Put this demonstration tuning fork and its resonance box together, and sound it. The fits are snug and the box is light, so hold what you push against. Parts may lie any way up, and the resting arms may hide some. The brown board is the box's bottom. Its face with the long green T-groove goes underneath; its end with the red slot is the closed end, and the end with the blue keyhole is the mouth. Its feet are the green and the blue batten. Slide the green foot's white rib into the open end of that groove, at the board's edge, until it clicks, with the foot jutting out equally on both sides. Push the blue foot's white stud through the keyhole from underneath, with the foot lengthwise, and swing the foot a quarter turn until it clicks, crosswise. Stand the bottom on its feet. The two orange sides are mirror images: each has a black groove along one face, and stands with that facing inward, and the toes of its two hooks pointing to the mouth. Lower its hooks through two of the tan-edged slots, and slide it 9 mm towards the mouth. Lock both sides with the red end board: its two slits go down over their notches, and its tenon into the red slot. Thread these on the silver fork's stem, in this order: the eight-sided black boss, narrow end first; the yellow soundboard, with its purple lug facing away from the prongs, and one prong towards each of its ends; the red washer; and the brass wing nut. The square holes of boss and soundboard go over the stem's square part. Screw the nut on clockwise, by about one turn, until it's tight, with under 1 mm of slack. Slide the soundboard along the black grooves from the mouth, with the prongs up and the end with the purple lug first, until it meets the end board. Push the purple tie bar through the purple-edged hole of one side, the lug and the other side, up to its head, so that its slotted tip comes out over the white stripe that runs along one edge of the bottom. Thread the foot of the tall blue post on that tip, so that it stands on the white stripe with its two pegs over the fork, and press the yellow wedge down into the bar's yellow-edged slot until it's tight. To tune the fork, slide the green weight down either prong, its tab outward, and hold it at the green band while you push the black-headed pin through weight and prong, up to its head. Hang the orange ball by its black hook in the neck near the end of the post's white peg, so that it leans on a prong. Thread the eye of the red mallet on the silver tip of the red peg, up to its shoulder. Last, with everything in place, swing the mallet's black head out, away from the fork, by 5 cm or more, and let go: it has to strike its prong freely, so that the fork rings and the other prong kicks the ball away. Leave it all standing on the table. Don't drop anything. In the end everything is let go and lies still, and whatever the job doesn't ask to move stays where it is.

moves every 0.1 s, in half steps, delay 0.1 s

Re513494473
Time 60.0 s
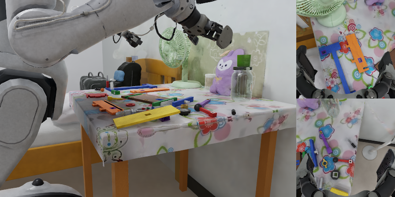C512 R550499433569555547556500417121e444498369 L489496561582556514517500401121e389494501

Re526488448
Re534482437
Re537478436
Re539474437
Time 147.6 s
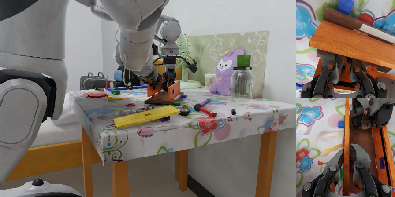C512 R505537486527550583595500469008e492476361 L520547501501600501509500400000e450453520

R500514500 L499514502502502501500
R500516500 L499516502501502498500
R500512500 L500512500
R499506502 L497512501
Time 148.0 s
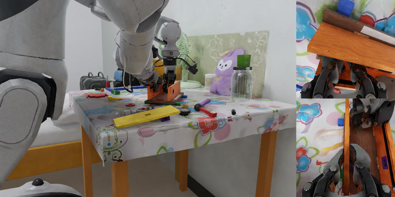C512 R505540486527550583595500469008e492477361 L520549501501600501508501400000e450454519

R501502505 L497510501
R501502510 L497510501
R502500513 L497510501
R502500513 L497510501
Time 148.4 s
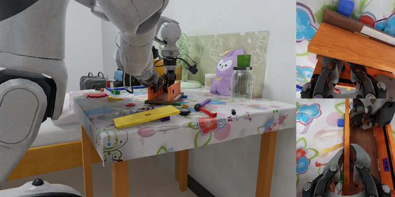C512 R505540487527549583595499469008e491477362 L520549501501600501508501400000e450454519

R503500511 L497510501
R503500511 L497510501
R501500510 L497510501
R500500507 L494510499
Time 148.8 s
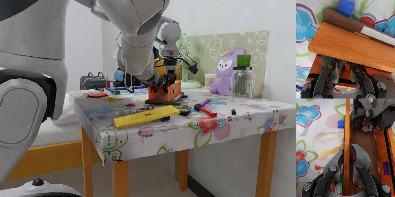C512 R506540489527549583595499469008e492477364 L521549501502600501508501400000e450454519

R500500504 L492510498
L493510496
L493510496
L493510496
L493510496
L493510496
L493510496
L491510495
L493510496
L493510496
L491510495
L491510495
L493510496
R501500503502498501514 L491494495
R501500503502498501511 L491476495
R502500501500500500508 L488454497
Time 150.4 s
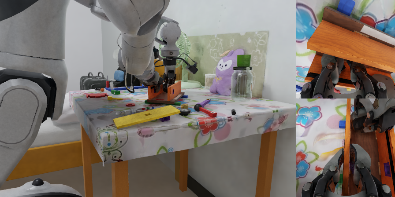C512 R506540490526549583595500470014e492478364 L520548501502600501508501400000e449453521

R501498498 L488436505
R495480481 L474418506499498497540
R491466464 L460404505500496496540
R489454447 L435396509500496496540
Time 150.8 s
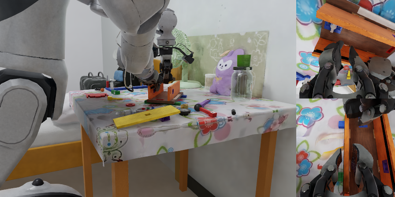C512 R504538488526549583595500470018e492476362 L515535502502600502510502400019e445448532

R488448440 L413396510500494493540
R492460454 L388426514500492493539
R497476468 L374452515500490493525
R500490484 L364478516500490493509
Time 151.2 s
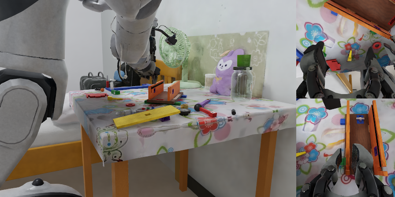C512 R502529479526549583595500470018e492471352 L496518504506600503516502401076e430440549

R502496492 L362492515501490491500
R504498498 L380500512500490496500
R504500498 L401500507499492497500
R504500498 L399514511500490496500
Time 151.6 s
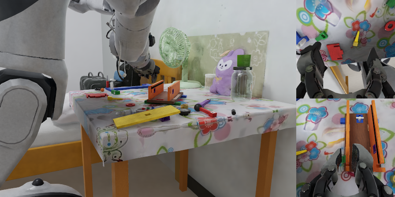C512 R501529478526549583595500470018e492470351 L471517508511599504523501403080e406441558

R504498498 L379530509500486496500e341574480
R504498498 L373566508498486496500e349534477
R504500498 L378594508498488499500
R504500498 L405600505499492502500
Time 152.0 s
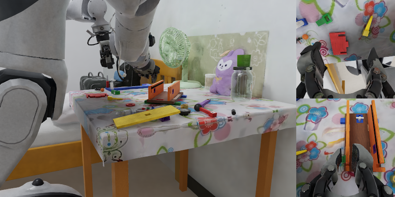C512 R501528478526549583595500470018e492470351 L451525511517598506530501405080e380451555

R504500498 L430596501499494502500
R504500498 L456572504
R504500498 L467550502
L487522499e483514486
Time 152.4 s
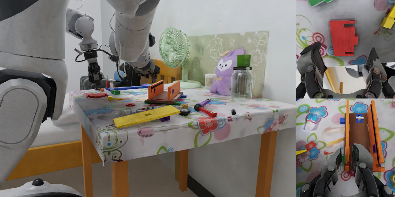C512 R502529477526549583595500470018e492470351 L439542512517598507534501406080e369451552

L492508498e487510490
hold
hold
hold
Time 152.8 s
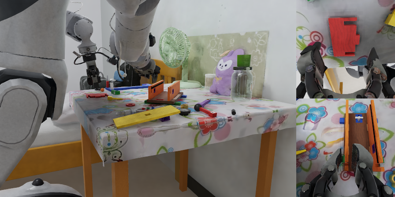C512 R502529477526549583595500470018e492470350 L438544511517598506534500406080e368453551

L503514502
L507530504
L506546506
L506554506
L502538504e494530478
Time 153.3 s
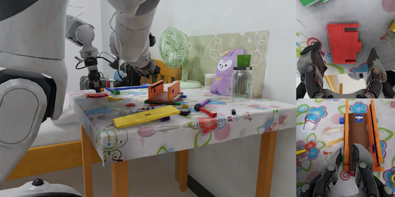C512 R502529477526549583595500470018e492470350 L439550512517598506534500406080e368457549

L502520501e489522482
L501508498501498498460
L500504500501498498460
L498502499500500500460
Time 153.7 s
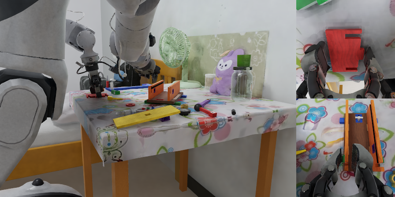C512 R502528477526549583595500470018e492470350 L440554513518598507534501406067e367460546

L497502498499500502464
L497502498499500502464
L497502498499500502464
L497502498
L497502498
L497502498
L497502498
L497502498
L497502498
L497502498
L497502498
L497502498
R500500500500500500506 L497488498
R502500501500500500506 L497474498
